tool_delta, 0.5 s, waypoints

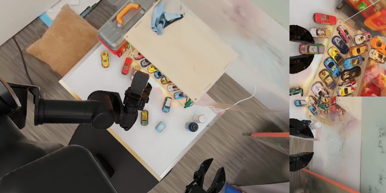R 215 840 -146, 52 58 62, 77 -2 -63, 35. L -16 1057 145, 19 84 51, 94 0 -35, 27. Camera 1097, -1 100 9, 100 1 0

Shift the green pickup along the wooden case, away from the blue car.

R500500500500500500501 L498491510506500491489
